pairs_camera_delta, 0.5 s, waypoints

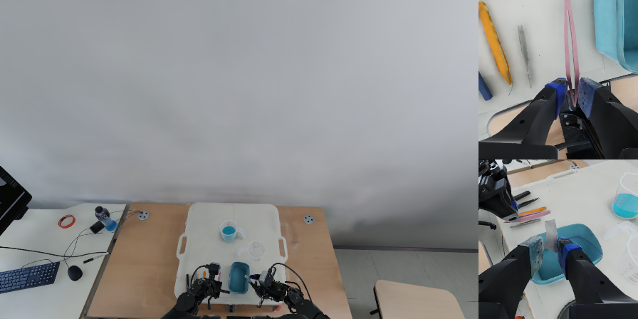R 46 509 994, -83 -11 54, 48 -62 62, 11. L -101 578 1051, 21 46 86, 96 8 -28, 10. Camera 1238, 3 -70 -72

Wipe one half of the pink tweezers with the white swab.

R: position x=+2 y=-1 z=+0 rotation rx=+0.0 ry=+0.2 rz=+0.1 grip=-11 | L: position x=-7 y=+23 z=+36 rotation rx=+3.2 ry=-9.1 rz=+2.8 grip=-10
